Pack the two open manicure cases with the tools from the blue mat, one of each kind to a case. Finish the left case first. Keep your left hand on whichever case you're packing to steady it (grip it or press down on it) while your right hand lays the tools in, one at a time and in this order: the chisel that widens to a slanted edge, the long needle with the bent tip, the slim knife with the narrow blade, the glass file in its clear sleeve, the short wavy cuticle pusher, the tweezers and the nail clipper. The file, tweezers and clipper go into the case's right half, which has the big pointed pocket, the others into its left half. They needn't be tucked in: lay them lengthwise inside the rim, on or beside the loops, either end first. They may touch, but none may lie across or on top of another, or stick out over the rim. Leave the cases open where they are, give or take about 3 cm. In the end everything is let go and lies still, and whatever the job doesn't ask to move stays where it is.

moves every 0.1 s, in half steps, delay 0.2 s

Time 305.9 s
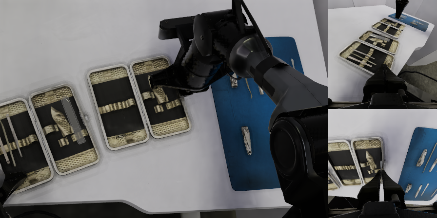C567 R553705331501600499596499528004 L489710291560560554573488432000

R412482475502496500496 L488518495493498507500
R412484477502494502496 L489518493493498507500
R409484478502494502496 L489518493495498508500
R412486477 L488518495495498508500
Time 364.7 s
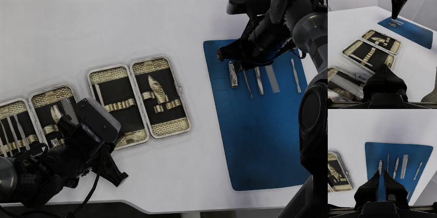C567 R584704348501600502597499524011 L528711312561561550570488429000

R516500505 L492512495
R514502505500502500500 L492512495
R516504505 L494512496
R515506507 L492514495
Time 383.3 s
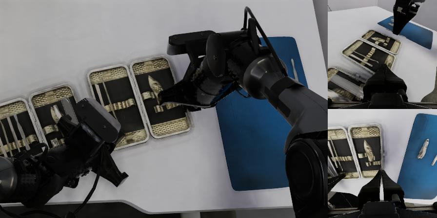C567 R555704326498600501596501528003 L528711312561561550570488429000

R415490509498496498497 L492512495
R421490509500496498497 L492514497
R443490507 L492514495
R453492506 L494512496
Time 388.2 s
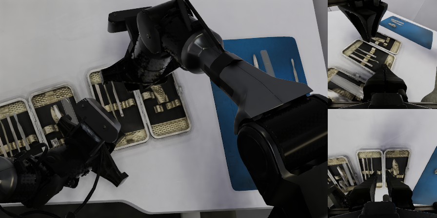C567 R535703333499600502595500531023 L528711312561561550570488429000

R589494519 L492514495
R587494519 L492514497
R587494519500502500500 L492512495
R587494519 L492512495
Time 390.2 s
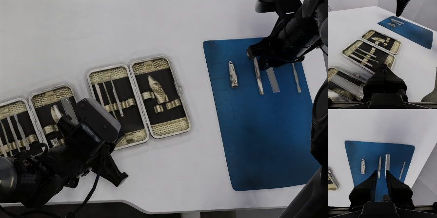C567 R598703350501600502597498526023 L528711312561561550570488429000

R512500505 L492514495
R510502503 L494512496
R510504503 L494512496
R512508505 L494512496
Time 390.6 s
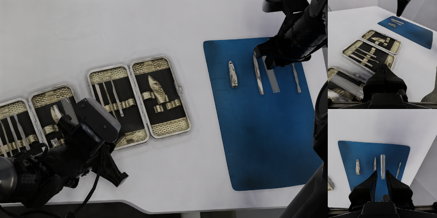C567 R601704351501600502597498526023 L528711312561561550570488429000

R514508505 L494512496
R510504505 L492514495
R506500504 L492514495
R502496504 L492514495
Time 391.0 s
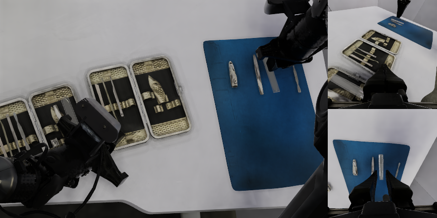C567 R602706351501600501597499526023 L528711312561561550570488429000

R500496504 L494512496
R500496504 L494512496
L492514495
L492514495
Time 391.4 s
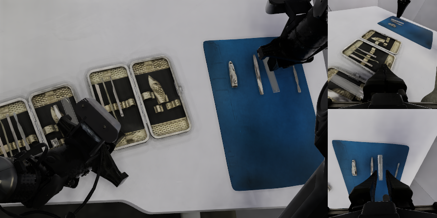C567 R603706352500600501597499526023 L528711312561561550570488429000

L492514495
L492512495
L492512495
L492512495
L492512497
L492514497
R498518496 L494514496
R495536494 L494512496
R495546494 L494512496
R496548498 L492512495
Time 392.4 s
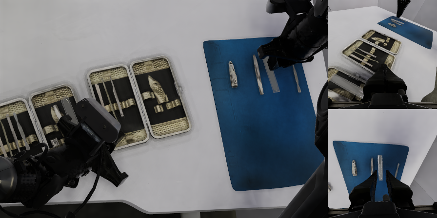C567 R603706352500600501597500526023 L528711312561561550570488429000

R498532500 L492514495
R498518502 L494514496
R496508500 L494514496
R498506500 L494512496
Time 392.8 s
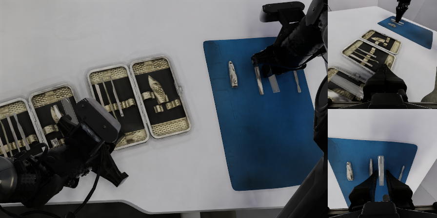C567 R602712351500600500597500526023 L528711312561561550570488429000

R498506500 L492512495
R498506502 L492512495
R498506500 L492514495
R498506500 L492514495
R498506500500500498477 L492514495
R498506500498500498477 L492512495
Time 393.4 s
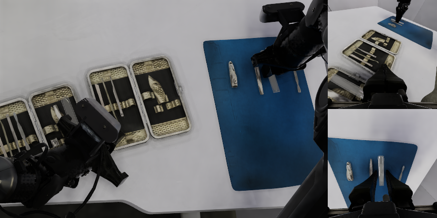C567 R602712351500600501597500526023 L528711312561561550570488429000

R502506500498500498488 L492512495
R502506500498500498488 L492514495
R502492500498498498488 L492514495
R502478500 L492512495
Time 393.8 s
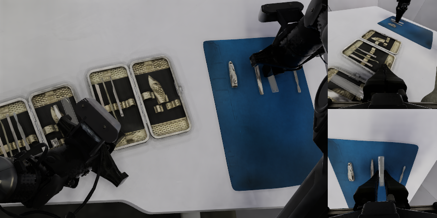C567 R602712351500600501597500525013 L528711312561561550570488429000

R494464498 L492512495
R486450495 L492514495
R463442489 L492514495
R437438483502498500490 L492512495
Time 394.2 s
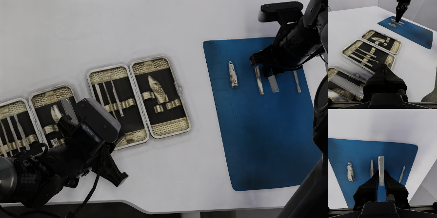C567 R602712351500600501597500525013 L528711312561561550570488429000

R424444478500496502490 L492512495
R416460473 L492514495
R414472471 L492514495
R412478471498498502490 L492512495
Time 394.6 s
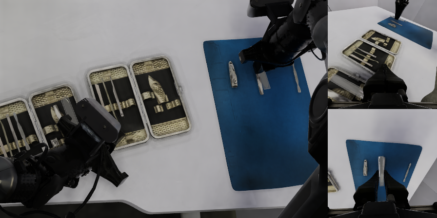C567 R593706349501600502596499527013 L528711312561561550570488429000

R412478473 L492512495
R414478477502496500490 L492512495
R416478477 L492514495
R416482477 L492514495
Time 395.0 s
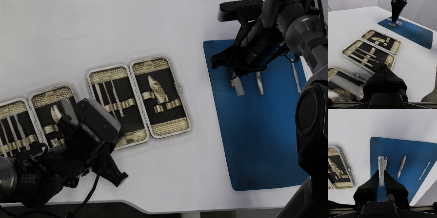C567 R578705344500600499596501529013 L528711312561561550570488429000

R418484477502498502490 L494512496
R423484480 L492514495
R443484485 L492514495
R451484488504500502490 L492514495
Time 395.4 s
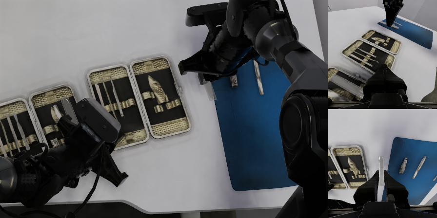C567 R565706340500600499595500531013 L528711312561561550570488429000

R457486488 L492512495
R461486491 L492512495
R467486491502498500490 L492512495
R472486494 L492512497
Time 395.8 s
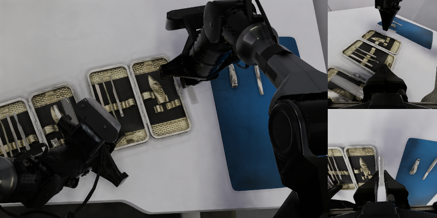C567 R557707338500600499595500531013 L528711312561561550570488429000

R480486494 L492514495
R484488495 L492514495
R486492495 L494512496
R484496495 L492512495
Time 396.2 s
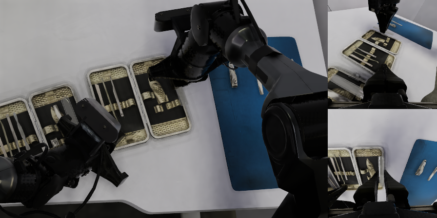C567 R553707337500600500595500532013 L528711312561561550570488429000

R484496495 L492512495
R490494495 L492514495
R494492496 L492514495
R498490496 L494514496
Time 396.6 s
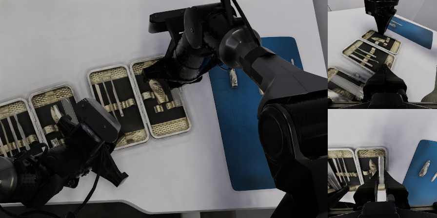C567 R551708337500600501595500532013 L528711312561561550570488429000

R498490496 L492512495
R498490496 L492512495
R498488498 L492514495
R500490498 L492514495
R500490498 L492512497
R500490500 L492512495
R500492500 L492514495
R500496500 L494514496
L494512496
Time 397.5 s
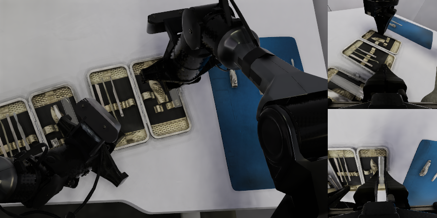C567 R550707336500600501595500532013 L528711312561561550570488429000

L492512495
L492514495
R500506504 L492514495
R500514504 L492512495
R500516504 L492514495
R500518504 L492512495
R500516502 L492512495
R500514502 L492514495
R500512502 L492514495
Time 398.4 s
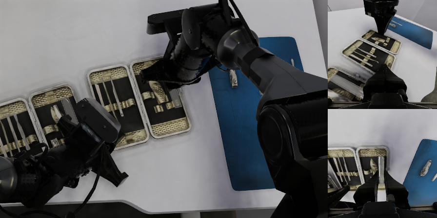C567 R550708336500600500595500532013 L528711312561561550570488429000

R500512500 L492512495
R500512500502500500514 L492512495
R502512500502500500507 L492514495
R502512498500500500505 L492512495
R500508498 L492512495
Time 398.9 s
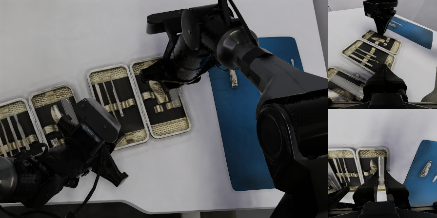C567 R550708337500600501595500532018 L528711312561561550570488429000

R500496498 L492514495
R500484498 L492514495
R508472501 L492512495
R514462503 L492512495
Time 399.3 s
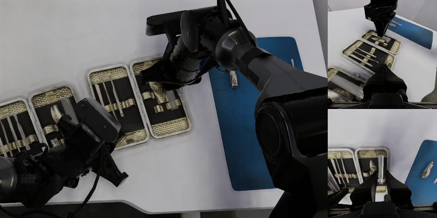C567 R550709337500600501595500532020 L528711312561561550570488429000

R541458509502502500500 L492514495
R565458517502504500500 L492514495
R579462521502506500500 L492512495
R583472521500506500500 L492512495
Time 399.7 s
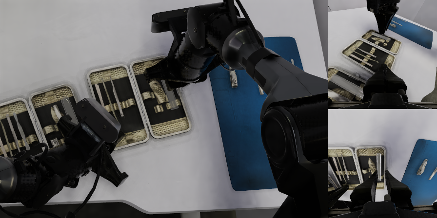C567 R553706337500600501595500531020 L528711312561561550570488429000

R585480521500506502500 L492514495
R585484521 L492514495
R585488519500504502500 L494512496
R585492519500506500500 L494512496
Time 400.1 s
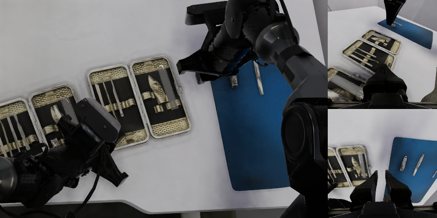C567 R567703340501600501596499528020 L528711312561561550570488429000

R583494517500506500500 L492512495
R583494519500506502500 L492514495
R585494519500506502500 L492512495
R583494517 L492514495
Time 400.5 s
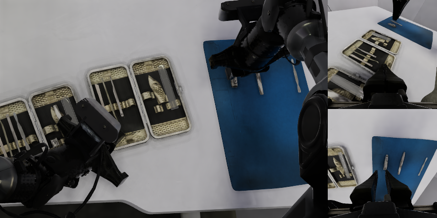C567 R581702343501600502597498525020 L528711312561561550570488429000

R583494517498506502500 L492514495
R585494517498506502500 L492512495
R583496517500506502500 L492512495
R575500514500506502500 L492514495
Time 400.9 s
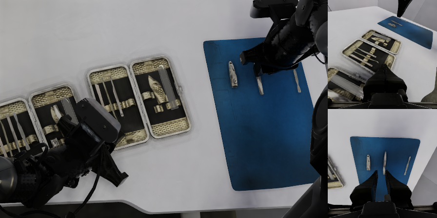C567 R595702346502600502598498522020 L528711312561561550570488429000

R561502511 L492514495
R549502510 L492512495
R540502507500504504500 L492514495
R532500507 L492514495
